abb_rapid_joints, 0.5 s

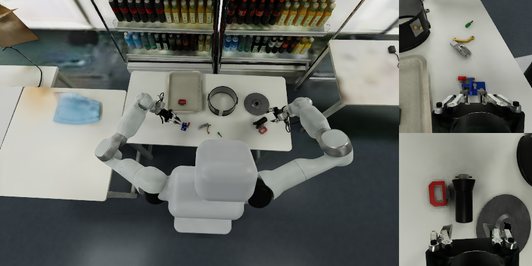R joints -118 -32 48 80 9 33 -31, 509 -421 67, 20 26 -94, 76 56 32, 61. L joints 12 -37 29 -79 -19 0 79, 456 185 52, -14 -62 -77, -98 22 0, 20. Camera -42 17 1303, 32 2 -95, 3 -100 -1
T_ROB_R: MoveAbsJ [-117.6,-31.6,47.8,79.7,9.3,33.2,-30.8], vmax, fine, tool0;
T_ROB_R: g_MoveTo 61.3;
T_ROB_L: MoveAbsJ [11.5,-36.7,28.7,-78.6,-19.3,0.4,78.9], vmax, fine, tool0;
T_ROB_L: g_MoveTo 20.0;

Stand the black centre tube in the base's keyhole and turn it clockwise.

T_ROB_R: MoveAbsJ [-121.9,-33.0,48.6,80.7,8.2,30.0,-27.5], vmax, fine, tool0;
T_ROB_R: g_MoveTo 60.3;
T_ROB_L: g_MoveTo 18.7;
